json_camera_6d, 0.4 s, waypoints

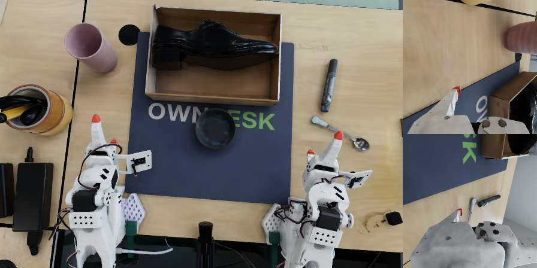R 234 32 497, 20 -63 75, 6 -76 -65, 115. L -191 9 509, -3 -60 80, 11 -80 -59, 115. Camera 555, 1 -12 -99
{"right": {"position": [0.234, 0.032, 0.497], "rotation": [-0.978, -0.173, 0.114, 0.058, -0.757, -0.651], "gripper": 0.115}, "left": {"position": [-0.191, 0.009, 0.509], "rotation": [-0.994, -0.070, -0.083, 0.105, -0.800, -0.591], "gripper": 0.115}}

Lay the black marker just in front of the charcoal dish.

{"right": {"position": [0.240, 0.019, 0.501], "rotation": [-0.977, -0.083, 0.197, -0.053, -0.800, -0.597], "gripper": 0.064}, "left": {"position": [-0.191, 0.009, 0.509], "rotation": [-0.994, -0.070, -0.083, 0.105, -0.800, -0.591], "gripper": 0.115}}
